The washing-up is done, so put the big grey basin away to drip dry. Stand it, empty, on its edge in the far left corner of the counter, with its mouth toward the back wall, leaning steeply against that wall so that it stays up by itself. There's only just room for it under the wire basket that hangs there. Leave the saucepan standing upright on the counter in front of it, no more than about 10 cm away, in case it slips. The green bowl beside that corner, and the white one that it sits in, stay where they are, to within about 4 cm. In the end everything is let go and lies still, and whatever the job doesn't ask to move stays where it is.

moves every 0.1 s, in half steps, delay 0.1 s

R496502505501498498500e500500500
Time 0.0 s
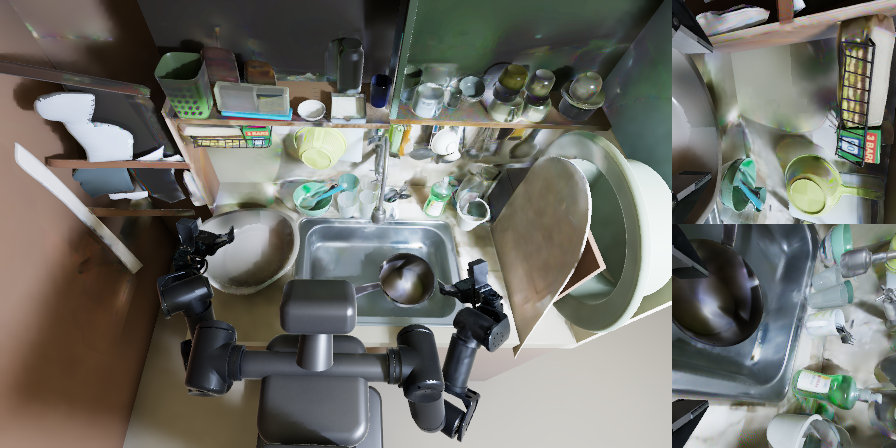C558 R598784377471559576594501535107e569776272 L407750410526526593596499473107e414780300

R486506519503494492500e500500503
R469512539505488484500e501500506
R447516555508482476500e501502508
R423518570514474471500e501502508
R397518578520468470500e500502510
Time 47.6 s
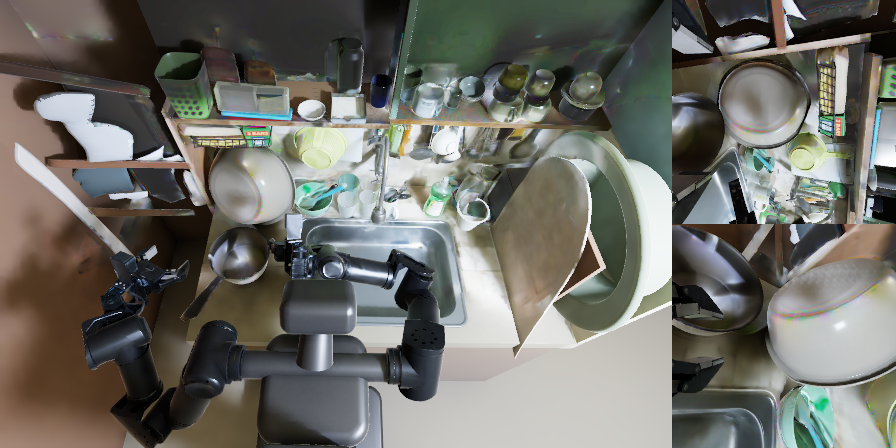C558 R453768399463565566593530522039e556750349 L387734373541526588591499458107e391768272

hold
hold
hold
hold
hold
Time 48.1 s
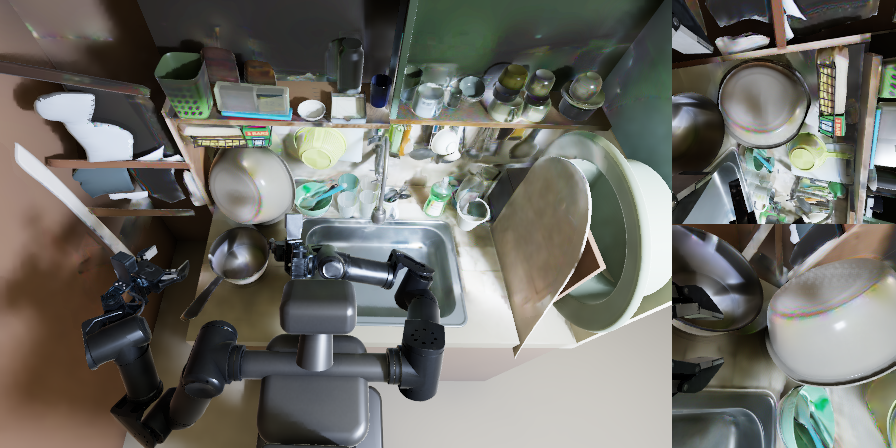C558 R453768399463565566593530522039e556750349 L387734373541526588591499458107e391768272

done
